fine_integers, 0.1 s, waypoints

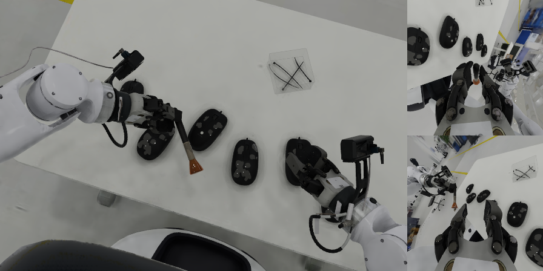R 443 -112 225, 54 79 -28, 55 -58 -60, 39. L 454 141 198, 31 -72 -62, 24 -57 78, 13. Camera 137 -27 1121, 31 10 -95, 31 -95 0
44306,-11248,22484,-19652,-2941,-10135,3892,45381,14093,19840,22031,4512,2207,1261

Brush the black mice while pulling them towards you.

42426,-5550,17484,-20457,-6105,-9119,3832,45362,7769,19840,21553,-3453,5600,0
